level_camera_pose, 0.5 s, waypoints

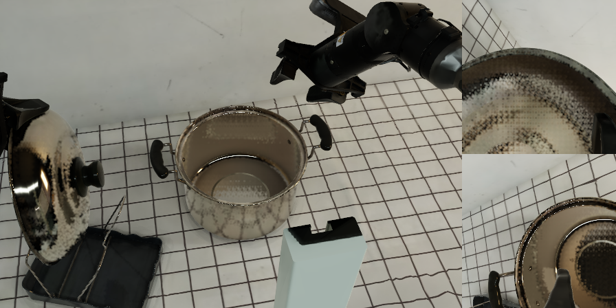R 99 548 614, -46 79 42, 85 52 -4, 60. L -249 477 484, 46 41 79, 29 -91 31, 8. Camera 813, 0 76 65, 100 0 0
R525637404454579542585552496060 L438619371546541579529409531008

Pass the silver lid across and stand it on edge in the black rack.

R544654404470593521594526520059 L436633374553548570529413538000
